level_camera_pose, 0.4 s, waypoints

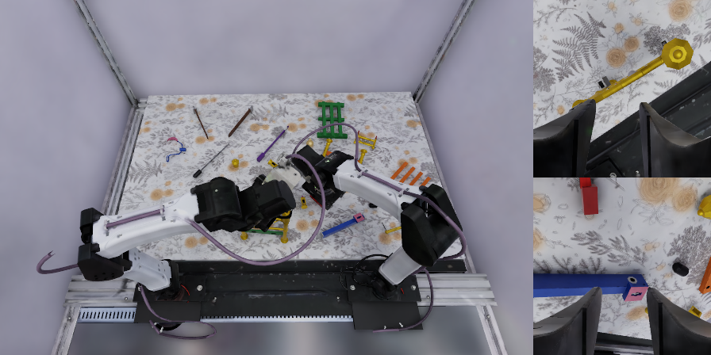R 188 852 426, 18 93 32, 69 -35 63, 36. L -20 699 324, 29 75 59, 76 19 -62, 36. Camera 949, -2 86 51, 100 2 0
R547713356518593532569465563036 L495675331529575559576519438036

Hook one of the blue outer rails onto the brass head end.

R526714359496591542598497517037 L479670358530579554554533422037
